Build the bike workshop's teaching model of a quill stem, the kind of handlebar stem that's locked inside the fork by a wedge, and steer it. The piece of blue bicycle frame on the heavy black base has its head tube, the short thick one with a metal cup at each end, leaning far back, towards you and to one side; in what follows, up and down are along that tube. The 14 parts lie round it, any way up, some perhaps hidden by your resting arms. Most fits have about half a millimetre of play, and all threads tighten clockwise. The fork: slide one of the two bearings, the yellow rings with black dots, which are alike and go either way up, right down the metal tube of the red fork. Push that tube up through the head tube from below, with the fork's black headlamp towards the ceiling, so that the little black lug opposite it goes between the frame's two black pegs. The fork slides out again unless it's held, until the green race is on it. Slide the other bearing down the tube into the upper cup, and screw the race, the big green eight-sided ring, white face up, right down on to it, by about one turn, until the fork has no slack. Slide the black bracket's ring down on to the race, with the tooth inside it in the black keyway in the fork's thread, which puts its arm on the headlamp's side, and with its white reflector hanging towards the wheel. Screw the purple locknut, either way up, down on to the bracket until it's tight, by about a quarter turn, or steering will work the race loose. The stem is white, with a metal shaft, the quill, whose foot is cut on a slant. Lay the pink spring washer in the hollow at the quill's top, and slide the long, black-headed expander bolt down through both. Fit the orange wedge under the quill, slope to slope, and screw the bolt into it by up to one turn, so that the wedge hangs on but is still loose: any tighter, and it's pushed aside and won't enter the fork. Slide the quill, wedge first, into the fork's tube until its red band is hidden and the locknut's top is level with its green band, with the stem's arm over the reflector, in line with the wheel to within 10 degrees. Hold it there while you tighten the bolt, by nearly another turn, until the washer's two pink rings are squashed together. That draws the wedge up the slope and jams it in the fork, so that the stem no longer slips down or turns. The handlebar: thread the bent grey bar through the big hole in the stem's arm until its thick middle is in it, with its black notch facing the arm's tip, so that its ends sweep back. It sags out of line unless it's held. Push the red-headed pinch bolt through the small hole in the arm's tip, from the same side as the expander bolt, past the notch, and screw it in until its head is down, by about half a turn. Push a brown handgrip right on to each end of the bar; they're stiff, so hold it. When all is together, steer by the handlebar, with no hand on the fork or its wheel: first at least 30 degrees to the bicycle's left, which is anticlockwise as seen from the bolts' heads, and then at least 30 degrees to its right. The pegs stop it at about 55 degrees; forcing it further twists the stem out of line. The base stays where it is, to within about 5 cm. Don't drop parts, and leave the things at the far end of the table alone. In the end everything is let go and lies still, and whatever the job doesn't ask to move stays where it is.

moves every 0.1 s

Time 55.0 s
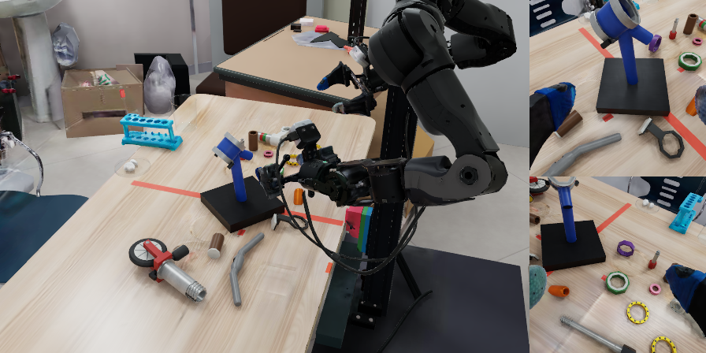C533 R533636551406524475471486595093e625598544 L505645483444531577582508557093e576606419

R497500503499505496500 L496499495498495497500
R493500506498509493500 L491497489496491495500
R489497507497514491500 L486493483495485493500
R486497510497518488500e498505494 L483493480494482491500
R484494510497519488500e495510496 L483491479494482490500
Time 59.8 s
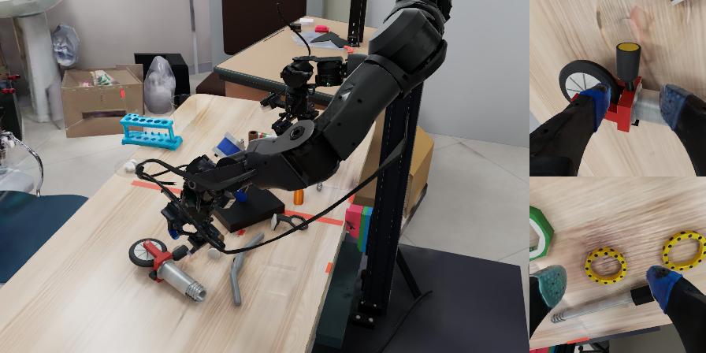C533 R517680568498600501554500584063e571621556 L457675461471593522569537438038e517603429

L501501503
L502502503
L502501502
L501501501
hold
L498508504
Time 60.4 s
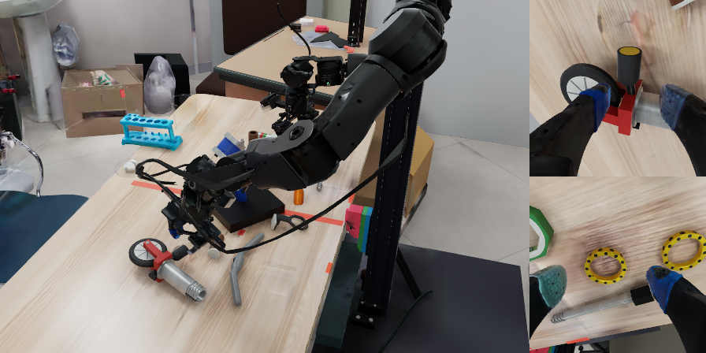C533 R517680568498600501554500584063e571621557 L457675462471593523569537438038e517603430

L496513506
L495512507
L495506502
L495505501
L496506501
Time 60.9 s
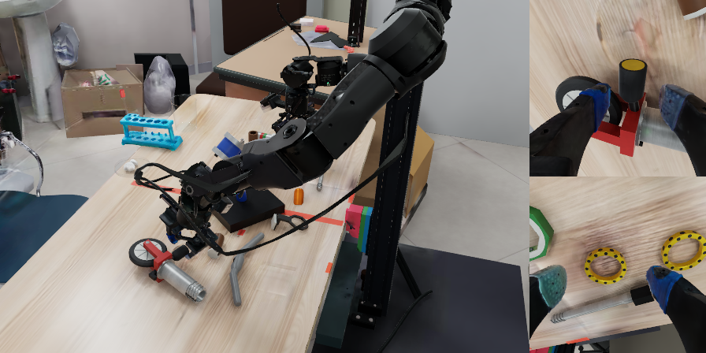C533 R517680568498600501554500584063e571621557 L455681464471593523570536438038e515605436

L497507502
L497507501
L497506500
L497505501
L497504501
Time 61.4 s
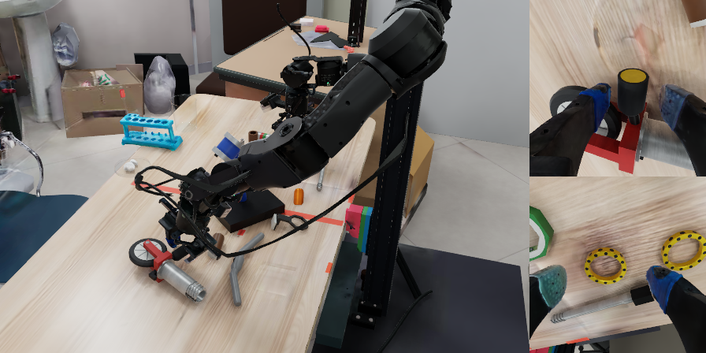C533 R517680568498600501554500584063e571621557 L455684465472593523570536438038e514607440

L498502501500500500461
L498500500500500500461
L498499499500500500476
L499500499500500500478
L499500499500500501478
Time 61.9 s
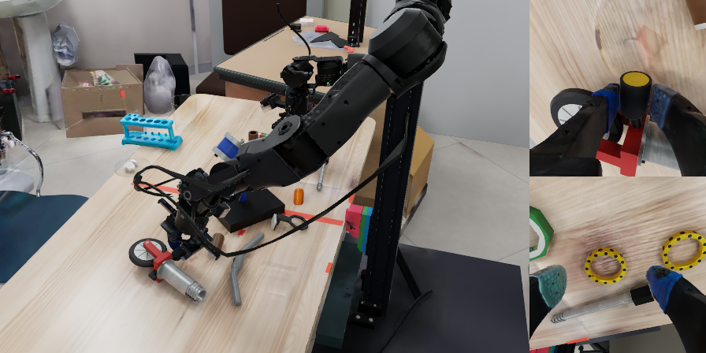C533 R517680568498600501554500584063e571621557 L454684465472593523570536438023e513607441

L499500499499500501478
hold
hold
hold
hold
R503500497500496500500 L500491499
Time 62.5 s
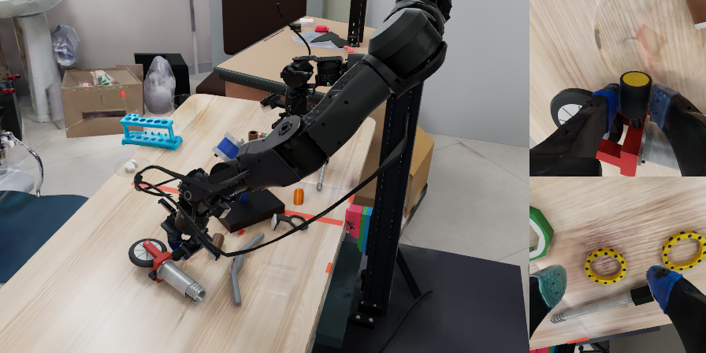C533 R517680568498600501554500584063e572621557 L454684465472593523569536437023e513606440

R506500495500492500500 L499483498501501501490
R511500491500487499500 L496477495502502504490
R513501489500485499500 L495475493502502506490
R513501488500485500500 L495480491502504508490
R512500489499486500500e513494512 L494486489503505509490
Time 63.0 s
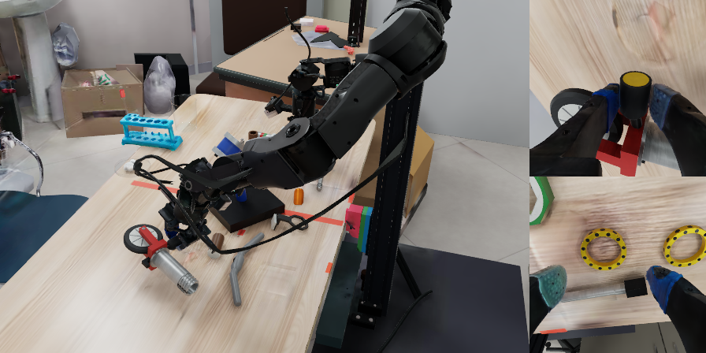C533 R521680564498600501535500594063e576621558 L453675463465590527562544435023e516603431

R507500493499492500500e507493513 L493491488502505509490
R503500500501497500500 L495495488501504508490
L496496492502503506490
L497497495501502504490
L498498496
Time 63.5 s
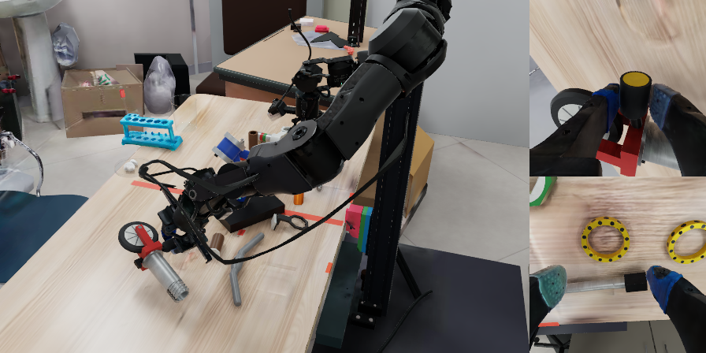C533 R523681563498600501530500595063e578619561 L452673459458585531553551432023e518602427

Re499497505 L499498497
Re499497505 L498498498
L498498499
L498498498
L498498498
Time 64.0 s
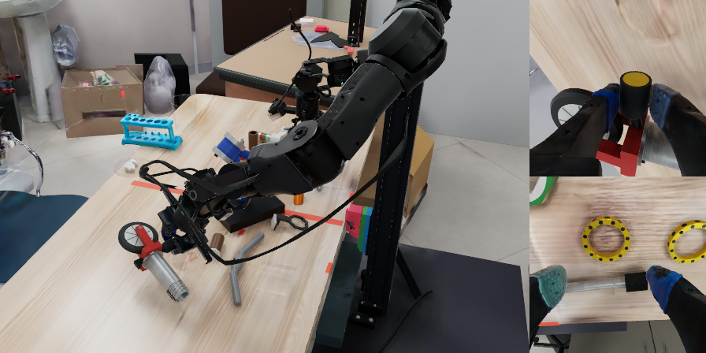C533 R523681563498600500530500595063e578619562 L452673458458585530553551432023e518601427

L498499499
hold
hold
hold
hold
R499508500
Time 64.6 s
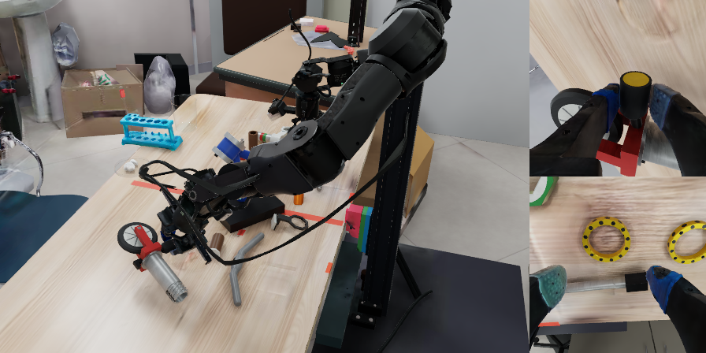C533 R523680563498600501530500595063e578619562 L451673458457585530553551432023e518601427

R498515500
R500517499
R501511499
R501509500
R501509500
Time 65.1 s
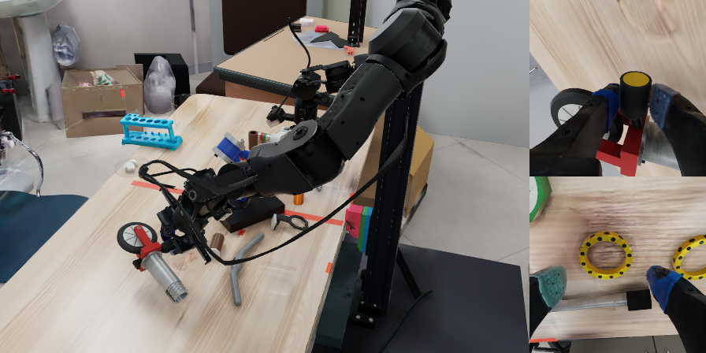C533 R522686563497600501531500595063e576620561 L451673458457585530553551432023e518601427

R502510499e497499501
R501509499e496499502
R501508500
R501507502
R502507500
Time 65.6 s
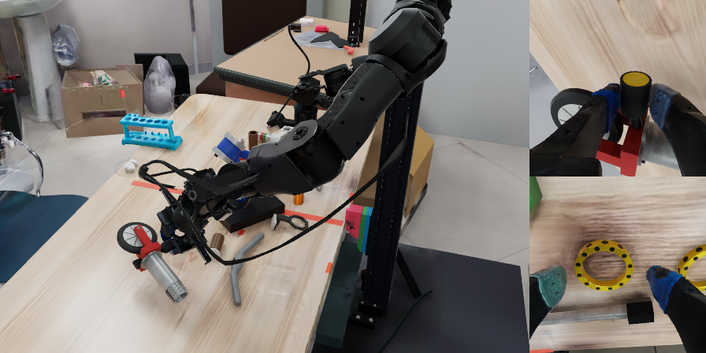C533 R522690563497600501531500595063e575619561 L451673458457585530553551432023e518601427

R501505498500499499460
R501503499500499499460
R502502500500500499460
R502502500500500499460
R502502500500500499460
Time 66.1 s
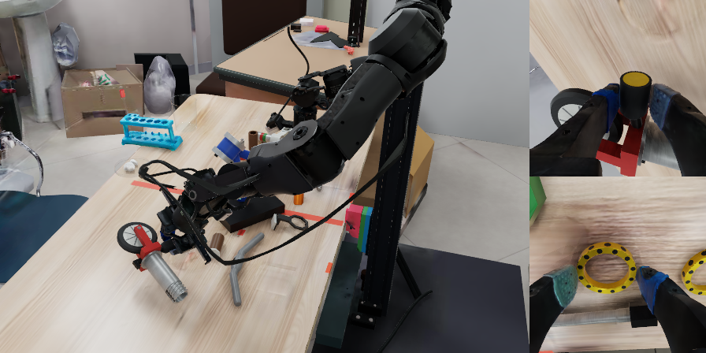C533 R521690563497600500530500595046e575620560 L451673458457585530553551432023e518601427

R502502500500500499460
R502501501
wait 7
R500486498500499501490 L501496504505497497490
R498471496501497502490 L501492507509495495490
R487454485502490508490 L502486510514491492490
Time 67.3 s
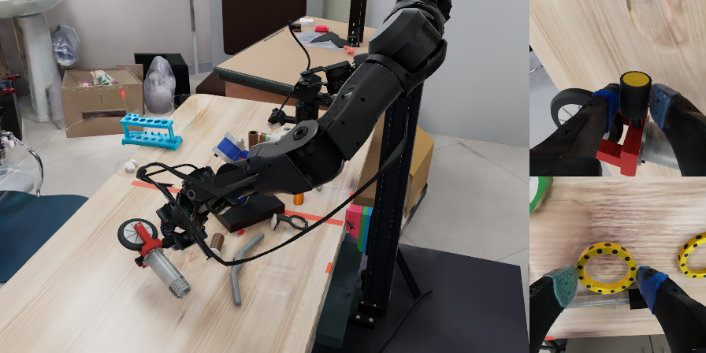C533 R522684562496600502527499596046e576619562 L451671461460584536558554439023e518601427

R478446477502485513490 L502482512518489489490
R474445467502480515490 L502479513520488488490
R475447465503478515490 L503480513520488488490
R473446463503477517490e486489513 L502480512520487488490
R473446465504477517490e481488513 L505481513521488487490
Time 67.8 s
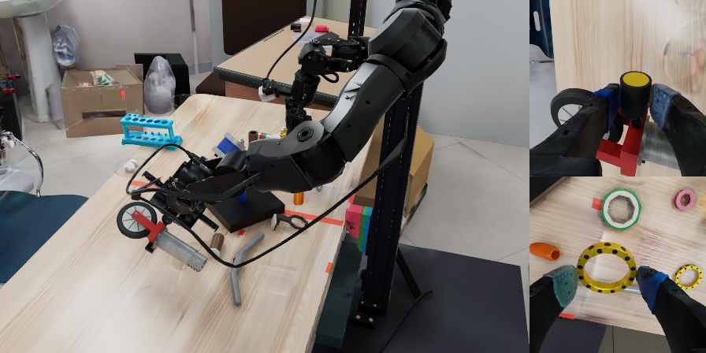C533 R511660547474596502497497600046e576615566 L451662467465576554577557471023e518601426

R475447465504477517490 L505481514521488487490
R474447464504477517490 L505481514521488487490
R474446462503477516490 L505481515521489487490
R475446463503477516490e464485503 L506481515521489487490e503497494
R475446464504477517490e462480504 L506481516522488487490e503496493
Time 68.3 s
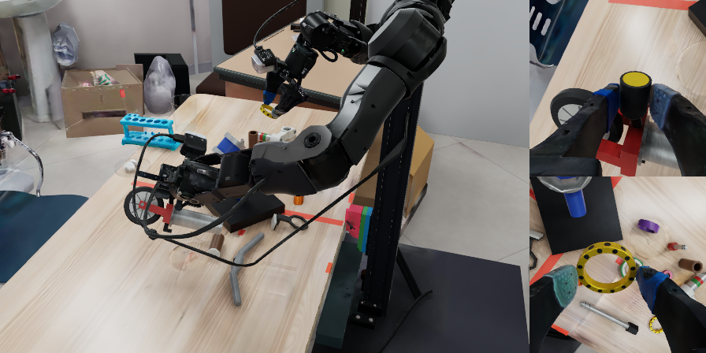C533 R499635529450586493462485591045e563611568 L453653474465558573590541510023e521602424

R476446464505477517490 L506481515520489488490
R476450465504478516490 L504480515520489489490
R477455466503480514490 L505480515521490489490
R480474475502487509490e475479498 L505482514519491489490
R481490483501493506490e482480501 L505484513517492490490e504498495
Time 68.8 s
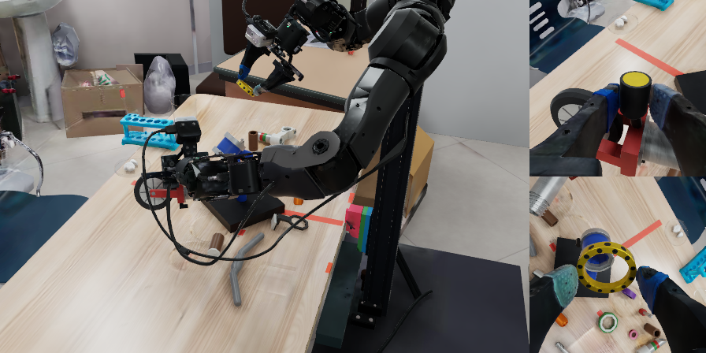C533 R487613511434572476439467572045e546603565 L454644482458538582590512541023e524603423

R490499495502497502490 L505481515520491490490e504498495
R497499499 L505479516521489488490
R500498499 L505477518523489487490
R501499498e496486507 L507477518523489488490
R501499498e496483508 L506477518524489488490
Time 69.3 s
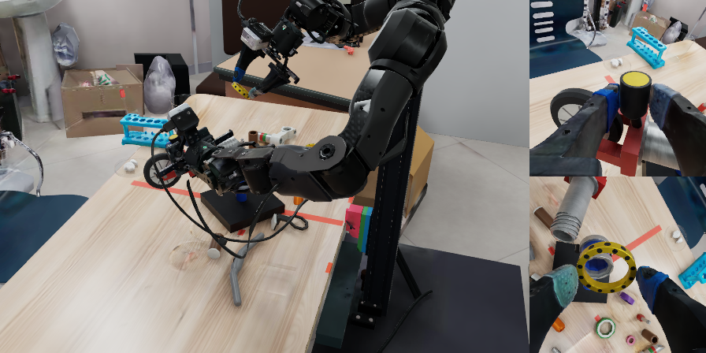C533 R486613510435572476438467571045e545599566 L455635488445520581579481558023e526604421

R500498502 L508477521525490487490
L507479518522491489490
L506480516519492491490
Re497486506 L505484512514494494490e512517509
Re497485507 L505487509511497496490e513517510
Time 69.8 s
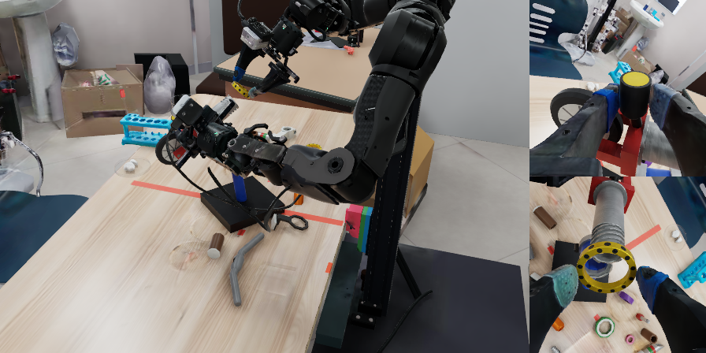C533 R486613510434572476438466571045e544596568 L456626497433505574562449559023e530610424

R499499502 L504493504507499498490
L504498502504500499490
L503497502
L503496502
L503495502
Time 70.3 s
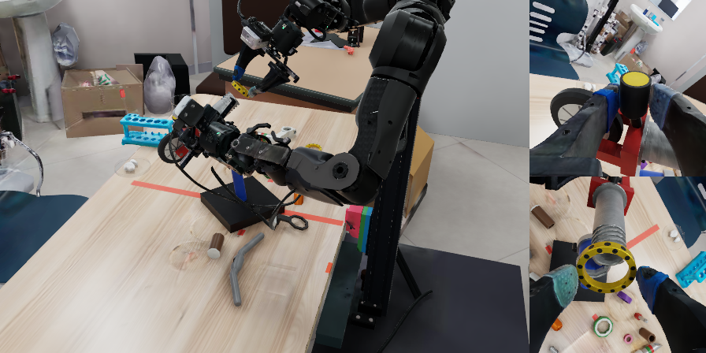C533 R485613511434572477438466571045e544594569 L457627497432504573560446559023e532613425

L502496502
L502497502
L501498501
hold
hold
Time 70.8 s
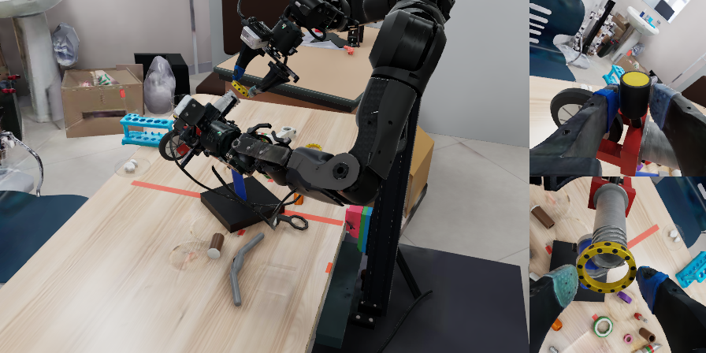C533 R485613511434572477438466571046e544594569 L457626497433502574561445557023e532613426

hold
hold
R498501500501501499490
R496502500501501498490
R495503498
R495505498
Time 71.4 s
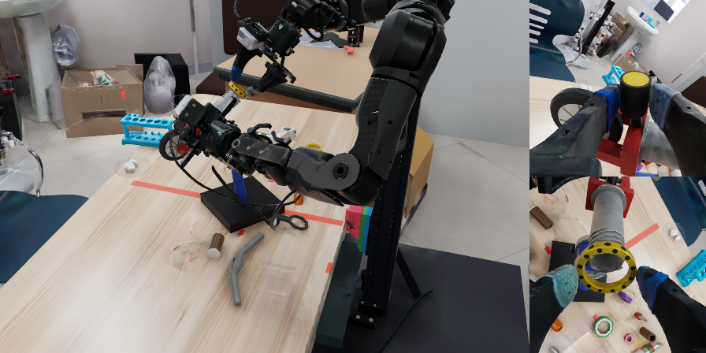C533 R484614511435573478438467571046e543593568 L457626497433502574561445557023e532613426

R497505499
R498504500
R500504500
R501505501
R501505502
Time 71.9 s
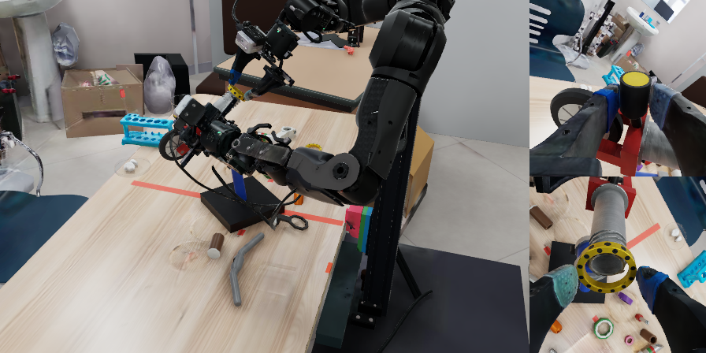C533 R483615511435573478438467571046e543594568 L457626497433502574561445557023e532613426

R502505503
R501503502
R501503502
R501503502500499502490
R500503501498499503490
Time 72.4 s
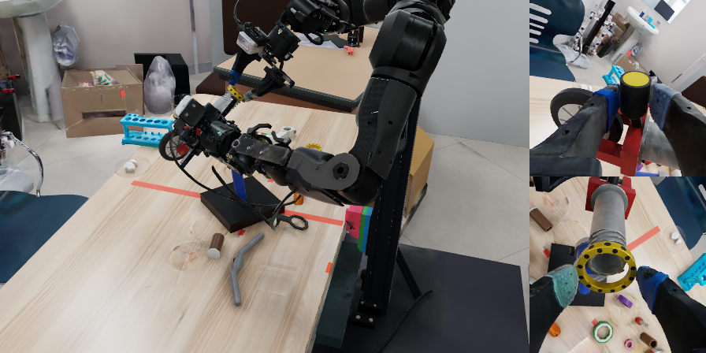C533 R483616511433570475438466571046e544595569 L457626497433502574561445557023e533613426

R500503501498499503490
R500502501497498504490
R499502501497498504490
R499503501497499504490
R499502500497499504490
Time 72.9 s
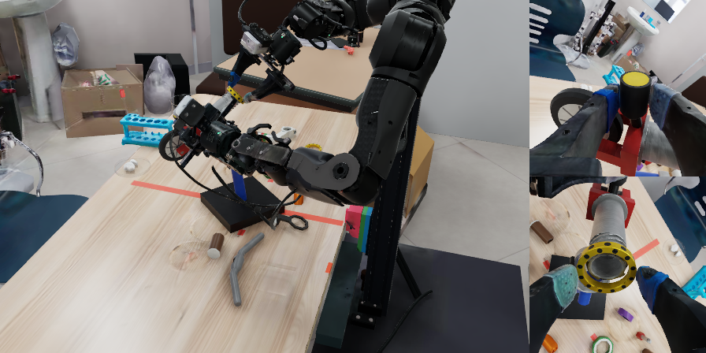C533 R483616510429564469439466571046e548597571 L457626497433502574561445557023e533613426

R499502500497499504490
R499501500498499504490e509510500
R499501500498499504490e509510499
R498501499497499504490
R498501499497499503490
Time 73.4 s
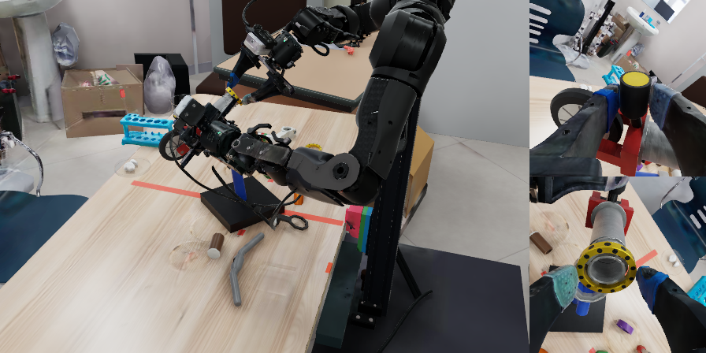C533 R482616510426557466440465572046e552600572 L457626497433502574561445557023e533613426

R497503498
R495504497
R495504498
R495504498
R494504498
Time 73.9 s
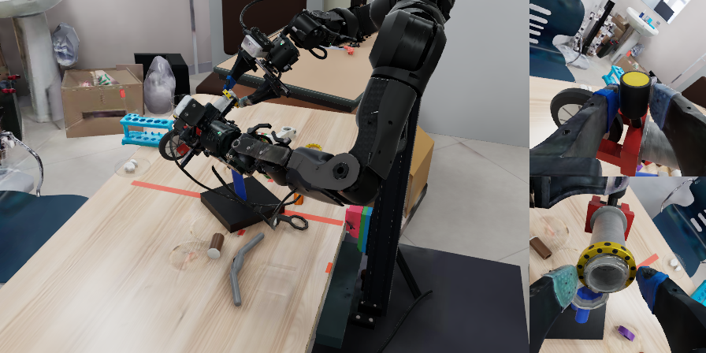C533 R481617509425556464440465572046e552601571 L457626497433502574561445557023e533613426

R494504498
R494504498
R494505497
R495504498
R495504498
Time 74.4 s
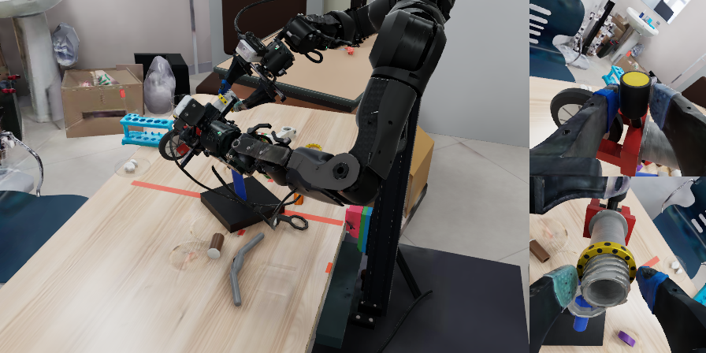C533 R478619508425556464440465572046e550602569 L457626497433502574561445557023e533613426

R494505498e499507493
R495505498e499507493
R495504497
R494504497
R495504498
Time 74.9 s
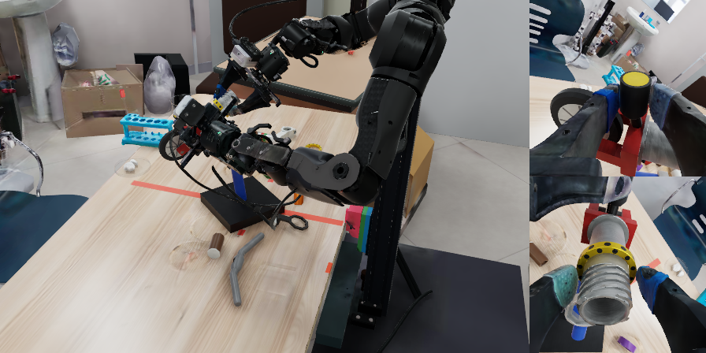C533 R475621507425556464440465572046e549604567 L457626497433502574561445557023e533613426

R495504498
R494504497
R495504498
R495504498
R494505497
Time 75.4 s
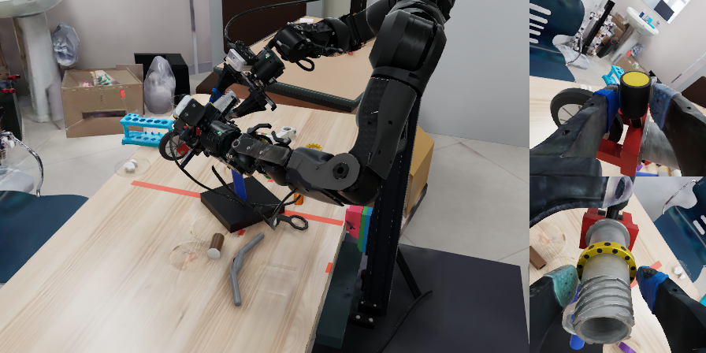C533 R473623506425556464440465572046e548604565 L457626497433502574561445557023e533613426

R494505497
R495504498
R495505498
R495505498
R495505498e499506493
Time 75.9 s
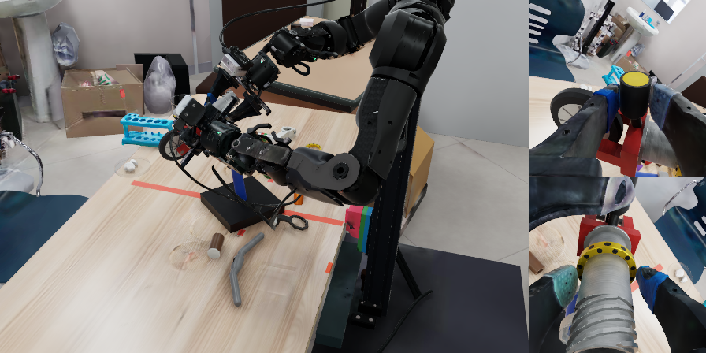C533 R471625505425556464440465572046e546605563 L457626497433502574561445557023e533613426

R495505497e499506492
R495504497
R497502499
hold
hold
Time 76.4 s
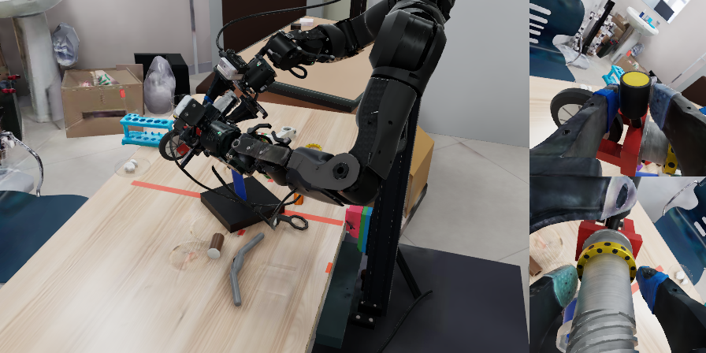C533 R469626504425556464440465572046e546606561 L457626497433502574561445557023e533613426

hold
R500501500500500500516
R500501500500500500516
R500500500500500500514
hold
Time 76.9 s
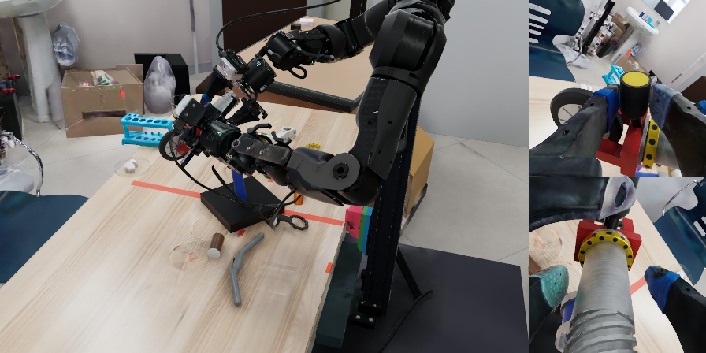C533 R469626504425556464440465572060e546606562 L457626497433502574561445557023e533613426

hold
hold
hold
R512491504 L494508489501497499490
R523483510 L488515478502494497490
R536478520500501499500 L493534471499496495490
